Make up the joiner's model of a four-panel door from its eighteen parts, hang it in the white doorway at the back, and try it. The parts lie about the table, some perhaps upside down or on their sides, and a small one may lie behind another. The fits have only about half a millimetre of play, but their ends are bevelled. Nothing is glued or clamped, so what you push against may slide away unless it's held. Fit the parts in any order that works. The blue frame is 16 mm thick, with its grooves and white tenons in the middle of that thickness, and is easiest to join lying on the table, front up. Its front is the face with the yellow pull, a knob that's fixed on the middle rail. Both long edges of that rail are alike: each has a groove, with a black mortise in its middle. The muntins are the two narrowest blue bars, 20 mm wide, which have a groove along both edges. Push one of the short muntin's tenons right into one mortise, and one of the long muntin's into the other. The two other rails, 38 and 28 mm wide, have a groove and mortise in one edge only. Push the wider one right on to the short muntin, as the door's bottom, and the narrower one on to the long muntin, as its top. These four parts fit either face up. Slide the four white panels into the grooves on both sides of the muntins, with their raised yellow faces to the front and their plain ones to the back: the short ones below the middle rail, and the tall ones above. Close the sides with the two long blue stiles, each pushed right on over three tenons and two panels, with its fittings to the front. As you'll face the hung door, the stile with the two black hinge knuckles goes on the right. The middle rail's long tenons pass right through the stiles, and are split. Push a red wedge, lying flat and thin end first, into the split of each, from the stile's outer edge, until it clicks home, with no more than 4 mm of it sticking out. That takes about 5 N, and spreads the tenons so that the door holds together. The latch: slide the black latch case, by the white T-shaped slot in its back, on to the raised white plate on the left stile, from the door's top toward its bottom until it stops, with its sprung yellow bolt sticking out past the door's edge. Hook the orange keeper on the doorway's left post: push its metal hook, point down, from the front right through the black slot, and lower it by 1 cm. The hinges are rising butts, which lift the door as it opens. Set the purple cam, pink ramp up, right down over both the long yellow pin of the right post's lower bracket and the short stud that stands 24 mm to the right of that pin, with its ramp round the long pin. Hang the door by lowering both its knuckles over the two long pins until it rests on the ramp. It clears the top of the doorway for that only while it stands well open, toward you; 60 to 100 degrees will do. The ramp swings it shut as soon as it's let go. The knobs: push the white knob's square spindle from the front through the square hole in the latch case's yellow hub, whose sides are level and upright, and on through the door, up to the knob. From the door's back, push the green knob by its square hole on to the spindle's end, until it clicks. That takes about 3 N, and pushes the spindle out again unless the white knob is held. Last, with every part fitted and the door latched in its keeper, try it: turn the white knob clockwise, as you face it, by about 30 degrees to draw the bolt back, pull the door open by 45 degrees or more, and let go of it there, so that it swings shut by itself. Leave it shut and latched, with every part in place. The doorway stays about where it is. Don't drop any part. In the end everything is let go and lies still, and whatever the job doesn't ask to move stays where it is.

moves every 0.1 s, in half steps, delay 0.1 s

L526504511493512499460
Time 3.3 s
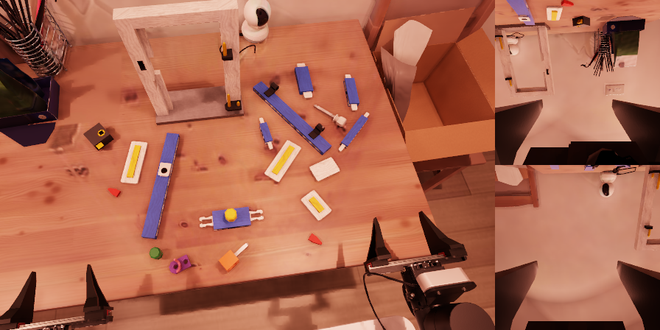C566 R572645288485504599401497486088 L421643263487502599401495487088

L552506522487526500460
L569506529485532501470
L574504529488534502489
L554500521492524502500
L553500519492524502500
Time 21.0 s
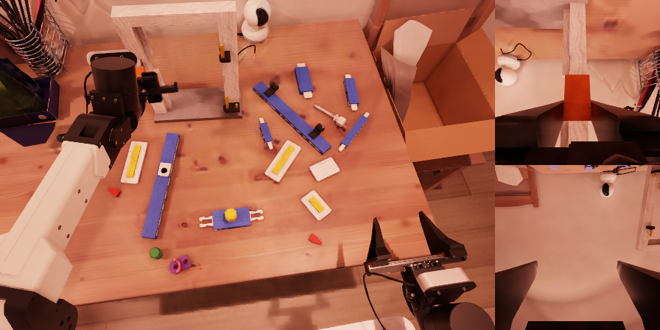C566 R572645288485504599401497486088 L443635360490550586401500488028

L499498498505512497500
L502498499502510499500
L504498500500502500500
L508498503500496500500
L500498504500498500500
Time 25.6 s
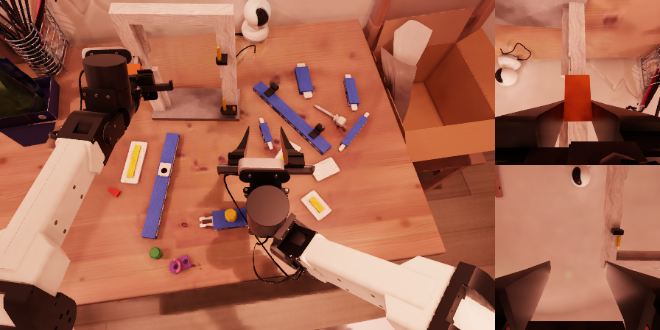C566 R509633329501505600400501501060 L441636362492550586400500491028

R467506540
R460510553
R452522564
R467512540
R470516538
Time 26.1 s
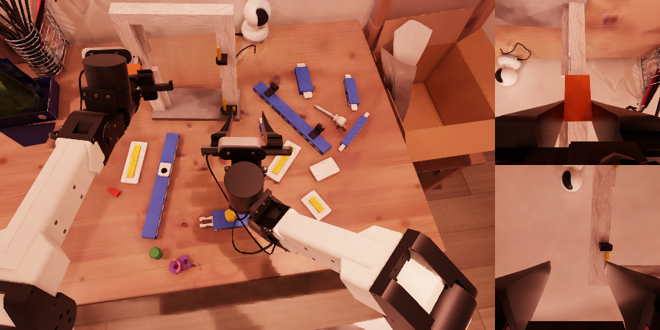C566 R501638339501505600400501501060 L441636362492550586400500491028

R466522552
R462534561
R473520539
R476520540
R472524551504500503500
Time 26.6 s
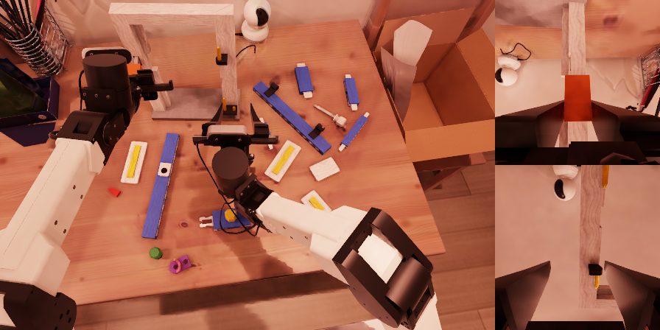C566 R495645349501505600400501501060 L441636362492550586400500491028

R472534553
R481522550
R488504547
R492500540
R493504533
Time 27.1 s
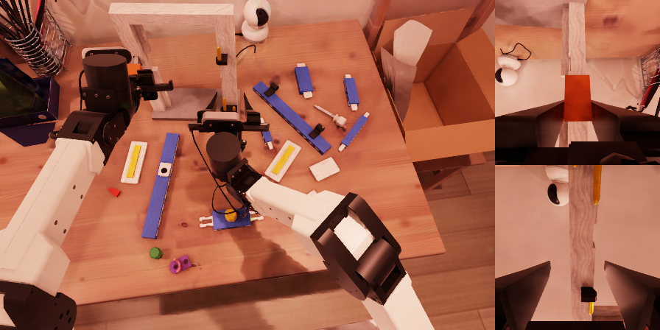C566 R492650360502504600400500502060 L441636362492550586400500491028

R492504523
R491502518
R492500520
R495500521
R495502521
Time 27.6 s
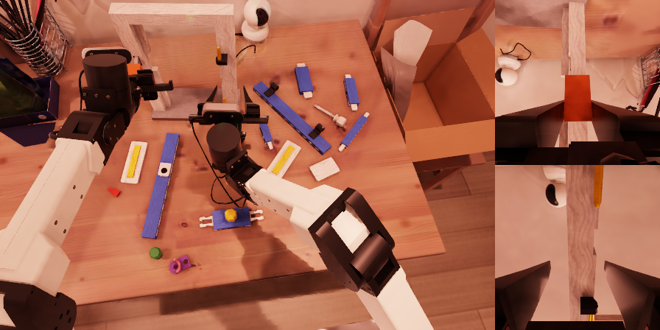C566 R492650365502504600400500502060 L441636362492550586400500491028

R494502519
R493502517
R493500513
R493500508
R494500505
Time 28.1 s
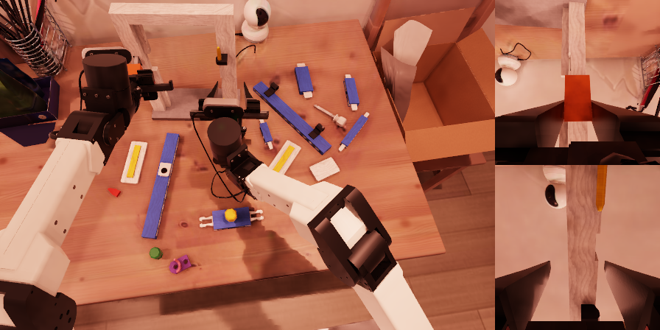C566 R492650367502504600400500502060 L441636362492550586400500491028

R493500504
R493500504
R495500503
hold
hold
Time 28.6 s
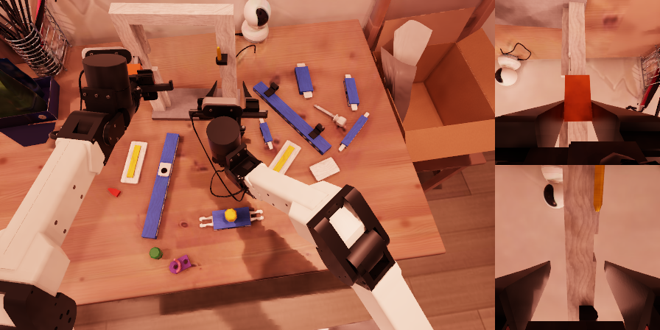C566 R491651368501504600400500501060 L441636362492550586400500491028

hold
hold
R498500510
R497498520
R499498516
R502500517
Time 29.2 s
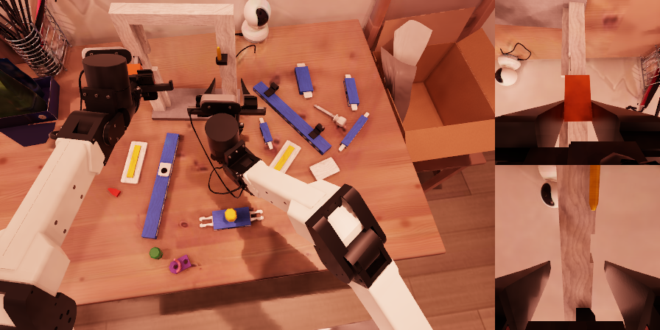C566 R490650370501504600400500501059 L441636362492550586400500491028

R499500516501500502500
R500500518
R502500512
R501500511
R502500512
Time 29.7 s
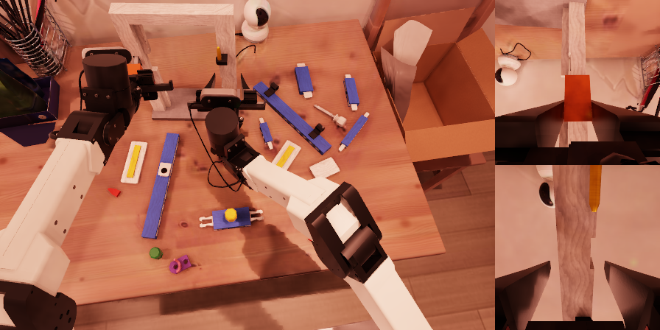C566 R490650373501504600400499501059 L441636362492550586400500491028

R502502512
R504502512
R503502510
R503502505500500500460
R502500504500500500460
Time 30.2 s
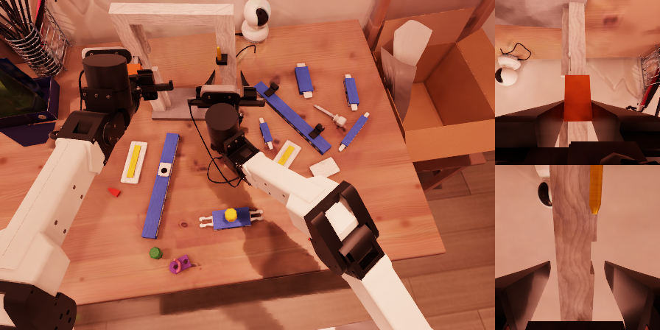C566 R490650375501504600400499501053 L441636362492550586400500491028

R503500501500500500460
R500500500500498500464
R501500502500498500464
R499500503500498500464
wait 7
R496500500
L500498500502504499500
L497498499504510498500
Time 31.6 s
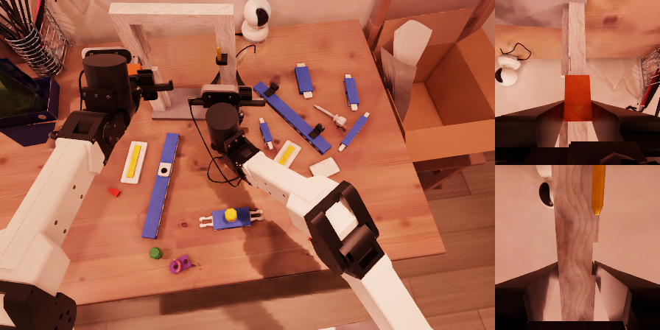C566 R490650376501504600400499501037 L441636362492550586400500491028

R497500499 L497496499504512498500
L500492500502514499500
R496500500 L497492499501510502500
R496500500 L500494500501508502500
L503494501
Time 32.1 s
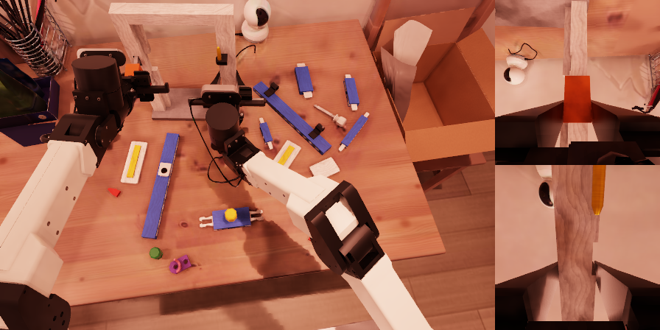C566 R490650376501504600400500501037 L441636362499549587400502498028

L504494503
L499494507
L496492509501504502500
L500492513
L500500500500500500500
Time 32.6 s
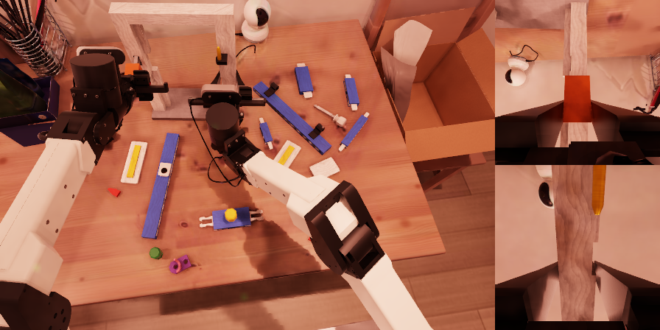C566 R490650376501504600400500501036 L441636362500550586400501500028

L500500500500500500500
hold
hold
hold
hold
